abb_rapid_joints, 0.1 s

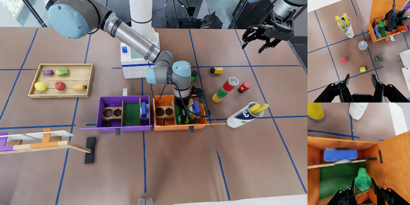R joints 27 -7 24 -49 87 -15, 604 203 58, 42 14 -90, 91 -8 41, 54. L joints -65 -83 -137 -74 -131 -14, 367 514 316, 1 0 -100, -36 -93 0, 75. Camera 850 -8 793, -43 7 -90, 7 100 5
T_ROB_R: MoveAbsJ [26.7,-6.9,24.0,-49.1,86.8,-14.9], vmax, fine, tool0;
T_ROB_R: g_MoveTo 53.7;
T_ROB_L: MoveAbsJ [-65.3,-83.4,-136.9,-74.1,-130.5,-13.8], vmax, fine, tool0;
T_ROB_L: g_MoveTo 75.0;

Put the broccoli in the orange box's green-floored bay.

T_ROB_R: MoveAbsJ [26.8,-7.0,24.8,-49.4,87.1,-15.1], vmax, fine, tool0;
T_ROB_R: g_MoveTo 68.7;
